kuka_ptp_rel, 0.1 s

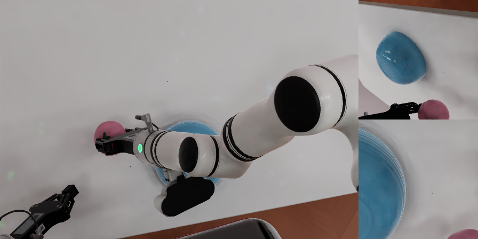R joints 94 116 -14 70 20 -22 -204, 322 119 87, 33 44 -83, -24 89 38, 48. L joints -42 -92 67 -80 70 92 144, 235 206 124, 57 -63 -53, 19 73 -66, 0. Camera 109 36 1068, 22 -4 -97, -18 -98 0

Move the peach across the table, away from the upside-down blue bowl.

R: PTP_REL {A1 -0.92, A2 1.43, A3 -0.47, A4 -2.54, A5 -0.18, A6 1.06, A7 -0.18}
R: GRIP(5.6)
